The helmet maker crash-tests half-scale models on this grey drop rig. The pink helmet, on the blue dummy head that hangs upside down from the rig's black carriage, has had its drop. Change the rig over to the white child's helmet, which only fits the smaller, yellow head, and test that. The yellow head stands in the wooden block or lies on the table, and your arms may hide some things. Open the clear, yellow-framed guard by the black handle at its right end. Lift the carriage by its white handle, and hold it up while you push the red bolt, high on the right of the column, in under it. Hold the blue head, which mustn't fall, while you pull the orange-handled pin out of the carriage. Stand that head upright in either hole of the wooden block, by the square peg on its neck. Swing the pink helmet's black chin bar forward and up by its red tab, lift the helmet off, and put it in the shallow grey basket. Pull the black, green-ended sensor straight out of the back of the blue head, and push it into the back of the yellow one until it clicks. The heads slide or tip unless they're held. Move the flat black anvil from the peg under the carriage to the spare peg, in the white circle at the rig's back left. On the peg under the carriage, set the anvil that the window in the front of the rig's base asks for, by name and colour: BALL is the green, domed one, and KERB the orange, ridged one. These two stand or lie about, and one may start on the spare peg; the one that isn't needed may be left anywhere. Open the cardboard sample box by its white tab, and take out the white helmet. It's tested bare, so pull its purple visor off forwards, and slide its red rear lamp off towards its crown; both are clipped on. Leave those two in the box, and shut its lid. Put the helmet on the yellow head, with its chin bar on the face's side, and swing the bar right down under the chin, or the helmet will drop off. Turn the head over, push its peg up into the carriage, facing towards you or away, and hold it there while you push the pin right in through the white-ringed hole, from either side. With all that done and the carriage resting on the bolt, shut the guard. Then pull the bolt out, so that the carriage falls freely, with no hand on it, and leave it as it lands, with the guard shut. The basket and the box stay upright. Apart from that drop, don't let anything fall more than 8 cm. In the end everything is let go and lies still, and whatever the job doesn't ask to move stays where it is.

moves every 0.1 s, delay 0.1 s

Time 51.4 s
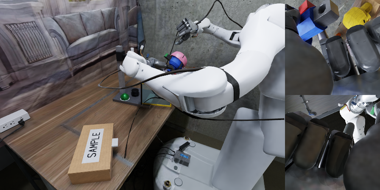C531 R550543468419549468515570570037e669549521 L539573435592539498483545588029e539545325

R516504492510494504500 L509503495497496488490
R514504494508495503500 L508502496498497490490
R513505495508496503500 L508500497498497489490
R513505494507496503500 L508501496498498490490
R511504495506496502500 L507502497498498492490
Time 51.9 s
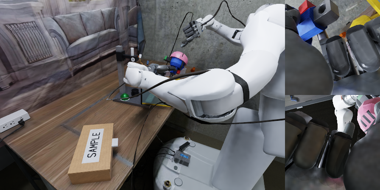C531 R557545465418549469504559581037e672547521 L542574433598522502487552584029e541545321

R508503496505497501500 L506501498499499494490
R507502497504498501500e500503498 L505500498499499494490
R507503497504498502500e501505497 L505500498499499494490
R507502496504498502500 L505501497499498494490
R508502496504497502500 L506500498499498494490
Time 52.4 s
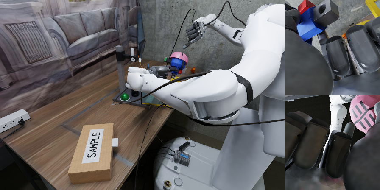C531 R560547463419549469500553585037e673547521 L543574432599513504489555583029e542545320

R507501497504498501500 L505500498499499495490
R503501498 L503500499
R501500499 L502500499
L502500499
hold
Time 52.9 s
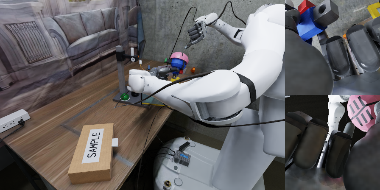C531 R562547463419550470498550587037e673546521 L544574432599510505490556582029e543545319

hold
hold
hold
hold
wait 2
R495505490496499503540
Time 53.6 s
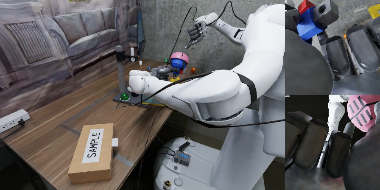C531 R562547463419550470498550587037e673548520 L544574432599509505491556582029e543545319

R489511480492499506540
R487516471490499506533
R486516470490499505518
R487515473491498504509
R493509483494499502500
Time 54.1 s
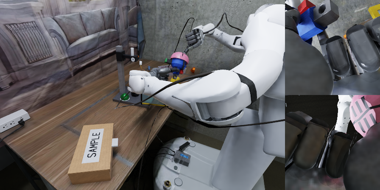C531 R555553452414536464492560580091e671557515 L545574432599509505491556582029e543545319

R492506489497499501500
R488506491498500501500e491501502
R487506491e491500503
R491506493
R493504495
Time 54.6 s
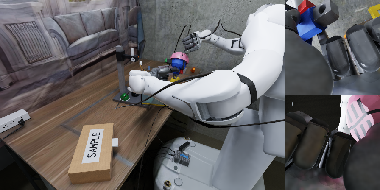C531 R550556448414534462491562578092e668561514 L545574432599509505491556582029e543545319

R492502496
R492502497
R493503497
R493503497
R493503497e495497504
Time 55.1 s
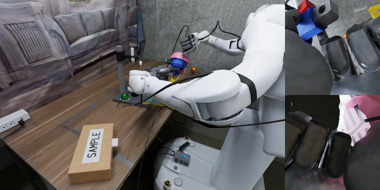C531 R547557446414534462491562578092e665562514 L545574432599509505491556582029e543545319

R496502498e497496504
R498502499
hold
hold
hold
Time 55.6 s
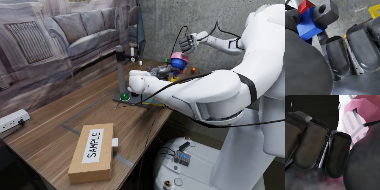C531 R546558446414534462490562578092e664561515 L545574432599509505491556582029e543545319

R499500500499500501460
R500500500499500501460
R500501500500500500460
R500501500500500500460
R501500500500500500460
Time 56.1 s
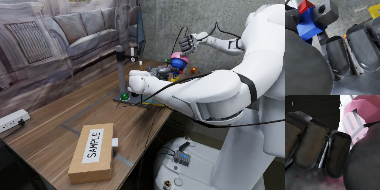C531 R546558446414533462490563577075e664561515 L544574432599509505491556582029e543545319

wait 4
L500500500500500500524
L500500500500500500524
L500500500500500500520
hold
hold
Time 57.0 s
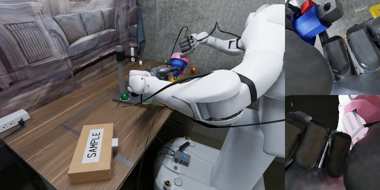C531 R546558446414534462490562578075e664561515 L545574432600508505491556582047e543545320

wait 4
L486499500
L472498499
R502500512502502498490 L466500501502503506500
R505500524504505497490 L470503502505506511500
R507502534507507496490 L483502504507507511500
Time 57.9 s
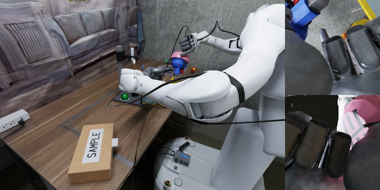C531 R547557450413536465493561579075e666558516 L534574431599516500492553584047e540548325

R509503537508508495490e524470511 L493504504506507511500
R508502536507508495490e522470510 L500505503505507510500
R507503536508506494490 L501505504505506510500e491495509
R507505537509505493490 L502506504505507510500e491493508
R505505538510505493490 L502507502504507510500
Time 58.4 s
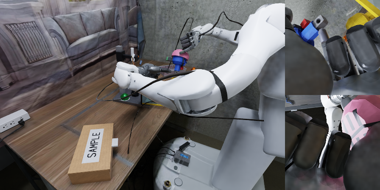C531 R551559467415548479507550586075e674546521 L533577433593535491493543590047e536549333

R505507537510504492490 L504507504505506511500
R505509537510503491490 L505507505506506511500
R503508534509503492490e492491506 L506505505506506510500
R502510533509502492490e489495506 L507506506506506510500e494494505
R502513534509501492490 L507507507506505511500e494492503
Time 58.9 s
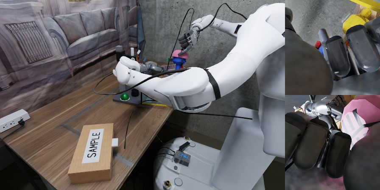C531 R554563483422562492517534592075e674537525 L536580435584553486495533594047e534549336

R502515533509501491490 L508508505505506511500
R503520531509501492490e488495506 L509507505505505510500
R504525529509500492490e488502504 L510507507506505510500
R503525527507500493490 L511507507507505510500
R504526525506500494490 L512507508507505511500
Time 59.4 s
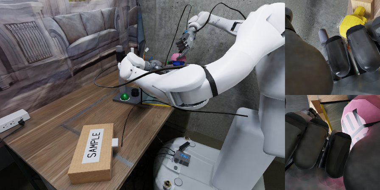C531 R556573497431572502520517596075e669533527 L539585438570570485498523597047e532548337

R505530525506500494490 L512507509507505511500e499498498
R506531522506500495490 L513505509507504510500e500498498
R506531521506500496490 L513507508506504511500
R507532521506501496490 L515508508507504512500
R507532520505501495490 L514507508507504511500
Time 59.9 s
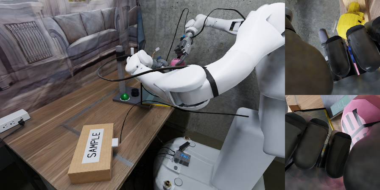C531 R558587508436576510521505598075e668532528 L545589442552585489501512599047e533549336

R506531515503501496490 L517508510508504512500
R504530511502501497490 L519510513509504515500
R503519506 L523510515510505516500
R503509502 L523510516509504516500
R500502501 L524509517509504516500
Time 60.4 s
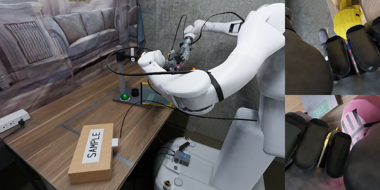C531 R560597512439578513521501598075e668534528 L552596449526597500506499600047e536552334

R500502502 L526508517510504516500
R501502502 L525508517509503516500
R501502503 L525509517509503517500
R501502503 L526508518509503517500
R501502503 L527507518508502516500
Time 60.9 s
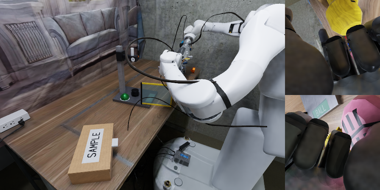C531 R560597512439578513521501598075e667534528 L561602458493599515513487598047e542559334

R501502503 L526508519508502516500
R501502503 L527508518507503516500
R501502503 L526508518506503516500
R501502503 L524507518505502516500
R501502502 L522506518505502516500
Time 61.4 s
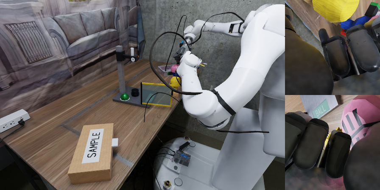C531 R560597512439578513521501598075e668534528 L567606468460588526520481596047e550568338

L521506518504502516500
L518506518503502517500
L518505518503503517500
L517505517503503517500
L515507516502502516500
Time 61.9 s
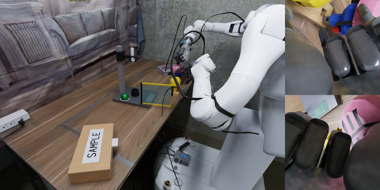C531 R560597512439578513521501598075e668534528 L572607477434567533528481594047e556576346

L513507510501502510500
L511506508500502508500
L506505508501501509500
L508504508501501508500
L508505507500501507500
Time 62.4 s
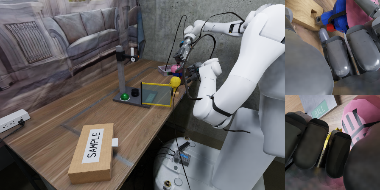C531 R560598513439578513522500598075e668534528 L575609482423553536532484593047e560580351

L506504505500501505500
L505504504500501505500
L504504505501501506500
L505504507501501506500
L505504504500501503500
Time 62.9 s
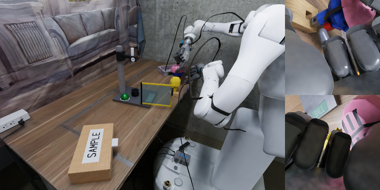C531 R560598513439578513522500598075e668534528 L575609486418543537534486593047e562581354

L505503501
L502502500
L501502500
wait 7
R500496500500502505490
R501493501500504509490
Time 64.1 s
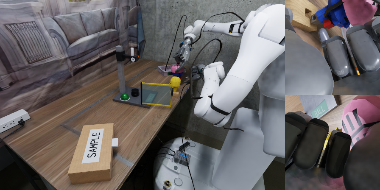C531 R560597513438577514523501597075e670534527 L576610486418543537535487593047e562581355

R503493500500504512490
R504496500500505513490e534518481
R504499499500503507490e521522485
R502497499499502503490
R498494500
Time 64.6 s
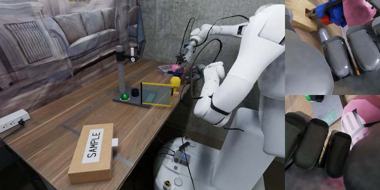C531 R561596513428567518529504596075e680536522 L576610486418543537535487593047e562581355

R499497499
R499498499
R499498499
R499498499
R498498499
R498498499
R499498499
R499498499
R499498499
R498497499
R498499500499500501490
R498502500498501502490
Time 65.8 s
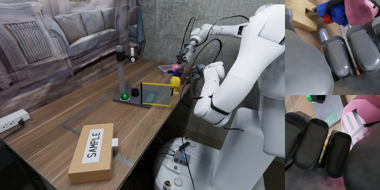C531 R561596513428567518529505596075e681536521 L576610486418543537535487593047e562581355

R498504500498501502490
R499505499
R499504499
R499504499
R499504499
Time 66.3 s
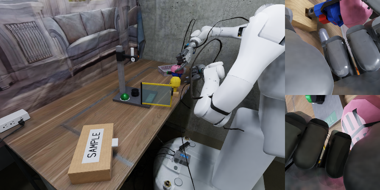C531 R561599514428567518530506595075e681538521 L576610486418543537535487593047e562581355

R499504499
R498506499
R498508499
R498507499
R498506500
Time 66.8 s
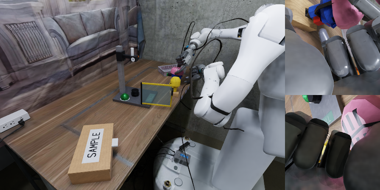C531 R561603513428567518530506595075e681539521 L576610486418543537535487593047e562581355

R498504500
R498504500
R498504499
R498504499
R499503500
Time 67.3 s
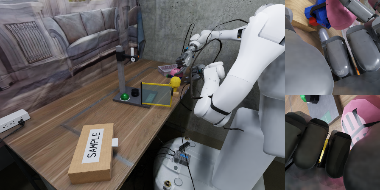C531 R561605513427566518529507595075e681540520 L576610486418543537535487593047e562581355

R500502500
R500502501
R500502501
R500502501
R500502501
R500502501
R500502500
R501502500
R501502501
R500502501
R500502501
R501502501
R501502501 L501505506500501504491
R501502501 L503511512500502508491
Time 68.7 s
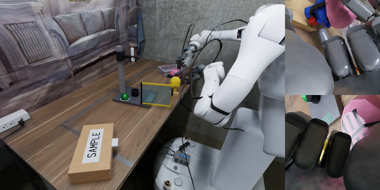C531 R561605513427566517529507595075e681540520 L576610487417541538535487593046e562581357

R501502501 L505520520500504512500
R501502501 L506525525500505515500
R500502501 L505520517499504511500
R500502500 L505520517498504510500
R501502500 L502519522500503512500
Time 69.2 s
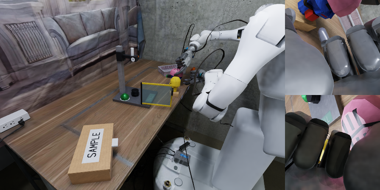C531 R561605513427566517529507595075e681540520 L578619497413523543543495590041e564582365

R501502501 L502520520500503511500
R501502501 L497516515499503507500
L491510512499502504500
L488505511500500504500
L491504508
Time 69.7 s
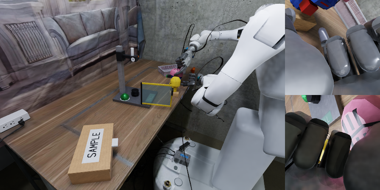C531 R561605513427566518529507595075e681540520 L576625505412512546547501588041e564582373

L493503506
L493501504
L492500504
L491500504
L491500504
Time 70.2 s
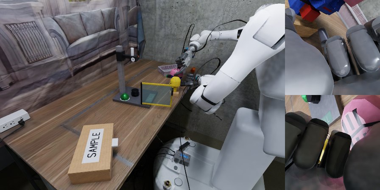C531 R561605513427566518529507595075e681540520 L573627507412512547547501588041e564581375

L491500504
L494499503
L497499501
hold
hold
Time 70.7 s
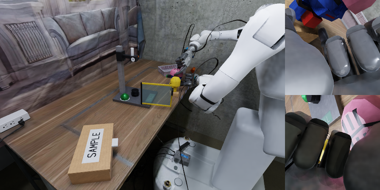C531 R561605513427566518529507595075e681540520 L571627508412511546547501588041e563581375

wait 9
L500500500500501500460
L500500500500501500460
L499500500500500500487
L500500500500500501487
L500500500500500501487
hold
hold
hold
hold
L508496498499500497490
L516493496498500493490
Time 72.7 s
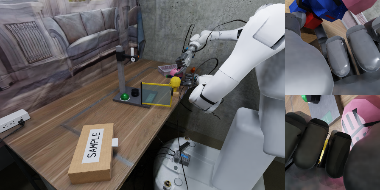C531 R561605513427566517529507595075e681540520 L571627507412513546547502588016e563581375

L521487496498500490490
R499501502 L525482496499501490490
R499500503 L523476497499501490490
R499501503 L519472498499501489490
R499501503 L513471501499500490490
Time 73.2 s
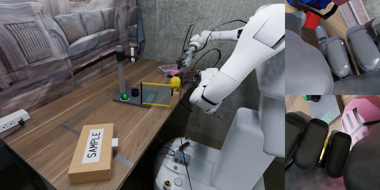C531 R561605512427566517529508595075e681541520 L580620504416530544546499589016e563581375

R499501504 L509470502499500491490
R499501503 L504479503501500495490
R499500503 L501487503
R500500502 L500494502
L500495501
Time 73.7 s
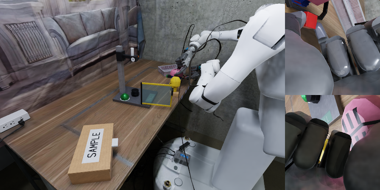C531 R561605513427566517529507595075e681541520 L582614504418537544546497589016e563581376

L500496501
L500496501
L500496501
L500496501
L499496501
L499497501
L499498501
L499498501
L499498501
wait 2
L499499500501500505490
L499499500502500509490
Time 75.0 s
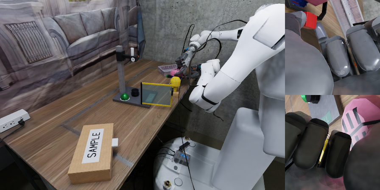C531 R561605513427566518530507595075e681540520 L582613505418535545546496589016e563581376

L500501500503500511490
L500502499503500511490
L500503499501500507490
L500503499
L500503499
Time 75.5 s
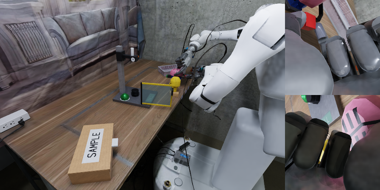C531 R561605513427566518530507595075e681540520 L582612505414522546547498588016e563581376

L500503499
L500503499
L499502499
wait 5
L499501500500500500527
L499501500500500500527
L500501500500500500520
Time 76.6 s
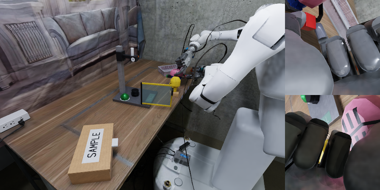C531 R561605514427566518530507595075e681540520 L582612505414521546547499588034e563581376

hold
hold
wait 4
L511498494
L521496488
L518492477499502493500
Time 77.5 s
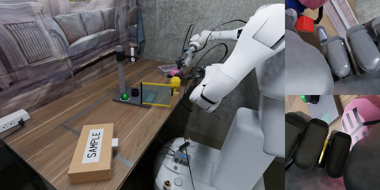C531 R561605513427566518530507595075e681540520 L584612503413520545545500589036e563581374

L508489469499504487500
L496489477500502491500
R500491500 L487490480501501491500
R500483500 L484492475502501488500
R498479500 L478491475502500489500
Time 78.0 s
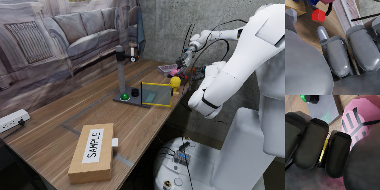C531 R561603513428567518530507595075e681540520 L583610490420537548548492587036e558579361

R498477502 L480493474504500490500
R499475504500501501490 L480495472506499490500
R499474505 L480499469506498490500
R503482517501506500490 L482502470507499492500
R507490530500510499490 L483505470507500494500
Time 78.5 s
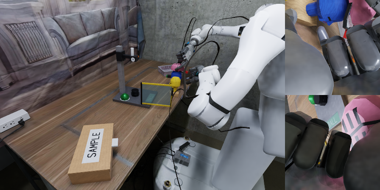C531 R562594516429567520533507594075e682537520 L573608476427545551545475586036e552570339

R509494536500513499490 L483508468507500495500
R508496538499513500490 L484509470507501496500
R507498537499512500490 L484513470506502497500
R506500538498513500490 L484515470506502498500
R503499525499509500490 L489511480504501499500
